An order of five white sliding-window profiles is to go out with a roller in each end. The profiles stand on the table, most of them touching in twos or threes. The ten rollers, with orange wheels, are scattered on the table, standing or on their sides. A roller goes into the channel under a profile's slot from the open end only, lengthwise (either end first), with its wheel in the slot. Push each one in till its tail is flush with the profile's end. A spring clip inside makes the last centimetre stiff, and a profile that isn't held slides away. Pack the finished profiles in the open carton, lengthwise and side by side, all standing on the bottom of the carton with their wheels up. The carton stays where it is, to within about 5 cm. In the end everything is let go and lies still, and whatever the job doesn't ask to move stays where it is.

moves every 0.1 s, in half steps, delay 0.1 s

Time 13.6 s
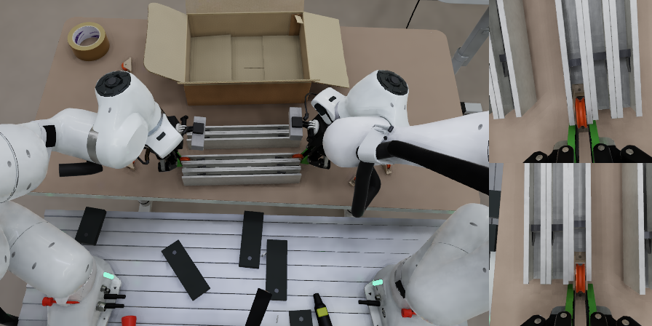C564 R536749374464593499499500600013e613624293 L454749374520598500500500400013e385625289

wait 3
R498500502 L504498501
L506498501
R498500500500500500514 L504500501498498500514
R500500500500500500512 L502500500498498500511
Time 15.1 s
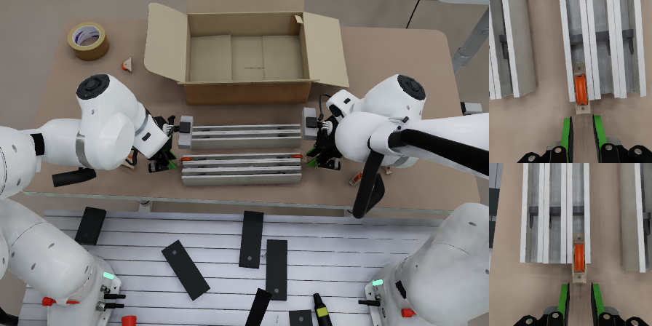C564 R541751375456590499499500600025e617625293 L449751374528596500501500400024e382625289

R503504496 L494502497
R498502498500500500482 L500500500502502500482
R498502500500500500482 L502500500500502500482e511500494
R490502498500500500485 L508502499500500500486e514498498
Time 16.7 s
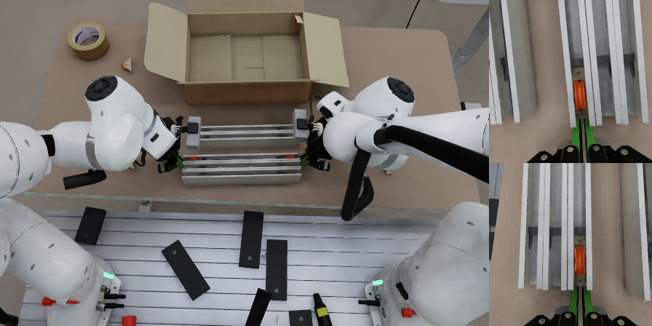C564 R535752374455589499499500600007e613624296 L455752374529596500501500400006e384624292

R492500499 L506498499
R492498499 L506498499
R492498499 L506498499
R492498499 L506498499
R512494500 L488494500500498502500
R534488502499500504500 L472490499
R556482514500504510540 L463486502500490510540
R567482526500506514540 L467486502500484514540
R560486531500504514540 L479488503499484518540
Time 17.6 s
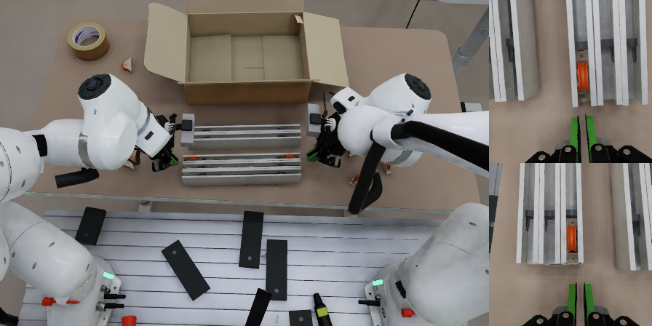C564 R542749377451587501502500600014e618625293 L451750375526597501506500400014e384625287

R555490532500504512540 L477490502497484516540
R557492534502504514538 L473492503497482518536
R559494534502504514529 L471494503499482518526
R561494537499506516520 L471494503497482518517
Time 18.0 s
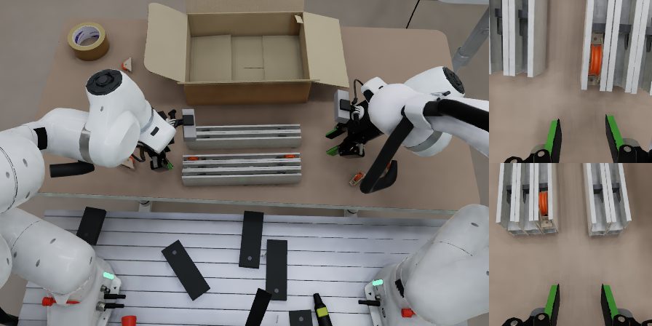C564 R555747384443582503505500600050e623627291 L447748375515599502519499402053e387626283

R558492538500506514511 L471494501495482517507
R559494536502504514500 L471494501495482517500
R559496536502504514500 L473494503495482517500
R559496536501506516500e494496525 L471496503495480517500
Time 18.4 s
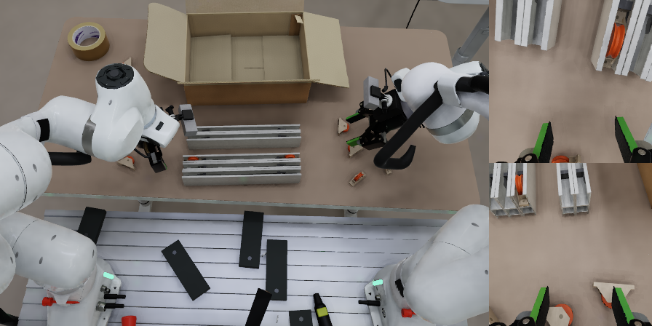C564 R567745392435576507510500599066e625627293 L442747376503600500532499405065e392626281

R555498536502506514500e489496531 L471496503495482517500
R540510529501506516500 L467496502493478519500
R531520520503506521500 L463494502490474521500
R514520511502504514500 L459492505486472522500
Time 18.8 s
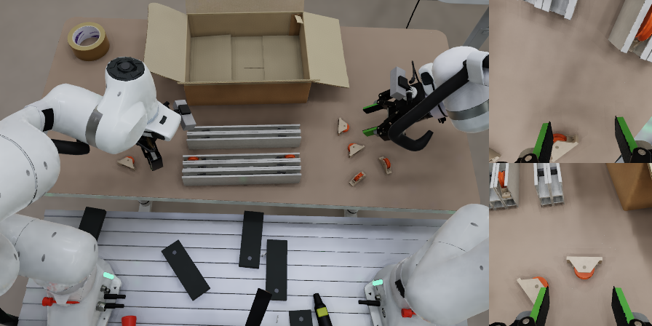C564 R577745399427567511515500599066e624627298 L436747376492600495547500412065e396626283

R506510503 L462492506486474522500
R494500499 L461494503486474522500
R498502498 L461494503486472522500
R501504496 L463492502482472519500
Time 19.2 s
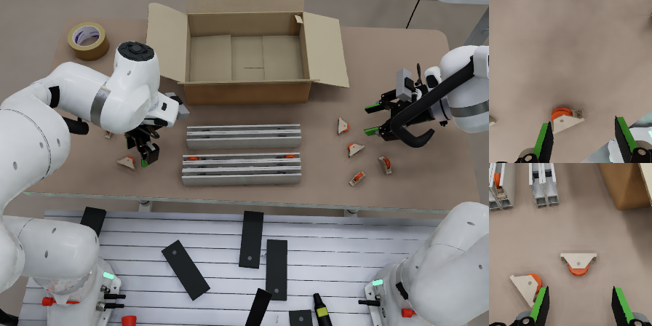C564 R578746400424564513516500599066e624627302 L428746376479596483564500423065e401624291

R501504496 L469492505483476515500
R501504496 L479496505490484510500
R501504496 L482498501490484512500
R501504496 L482498497488482512500
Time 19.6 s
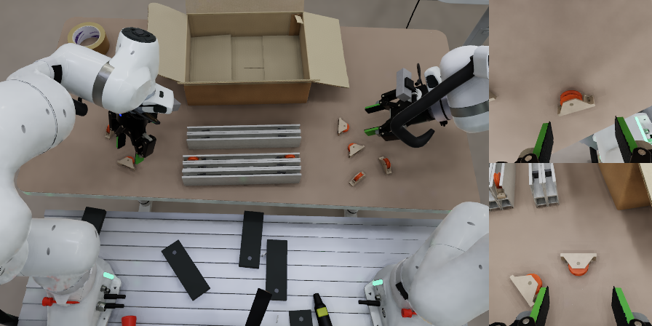C564 R578746400424564513516500599066e624627302 L423745377474592470576499434065e403623301

L483498503486484510500
L485502506486480512500
L484502497483476515500
L490506500480474513500
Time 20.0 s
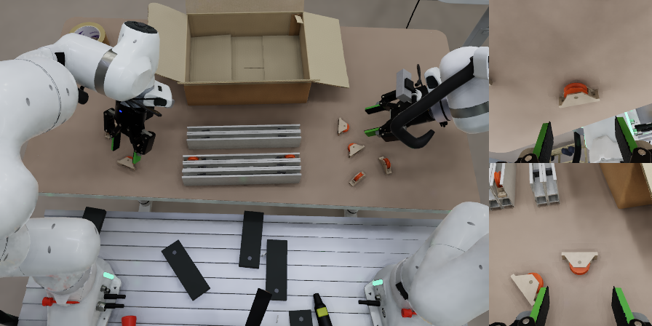C564 R578747400424564512516500599066e624627301 L420745376473586457584500446065e403623310

L493508503478472512500
L496502501486484508500
L498498502495496503500
L496492497
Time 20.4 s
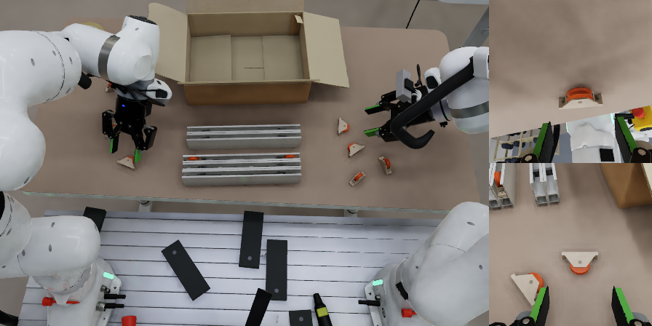C564 R578747400424564512516500599066e624627301 L420747377475578443591499459065e402624324

L497496495
hold
hold
L496498499
L496498499
L496498499
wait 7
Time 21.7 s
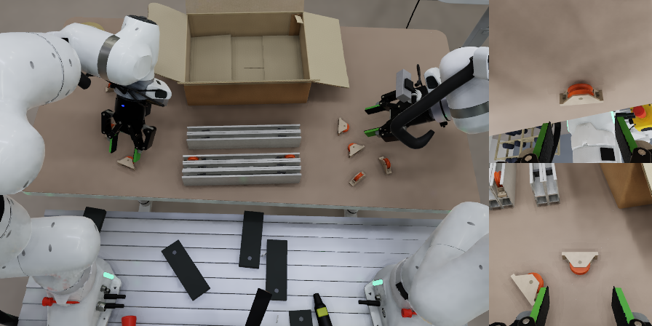C564 R578747400424564512516500599066e624627302 L419747376474579444591500459065e402624323

R479508505 L495526491
R456518509 L493552481
R441526510 L494554485
R445526511 L500532498
R449520512 L503506507502500500460
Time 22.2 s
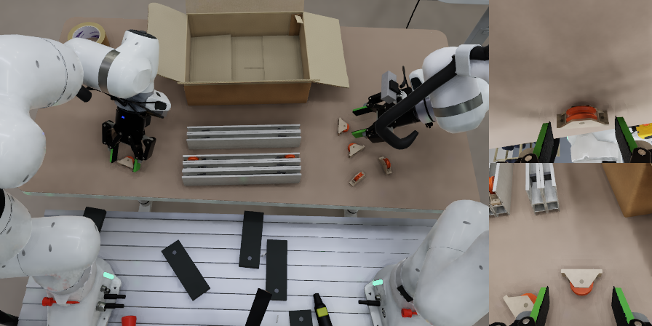C564 R570750401424564512516501599066e620626307 L418755373475578443591500459065e402625325

R451520514 L502502502500500500460
R470522509 L502504500500500500460
R491520507 L502504502500500500460
R506508503502500500460 L502504502500500500460
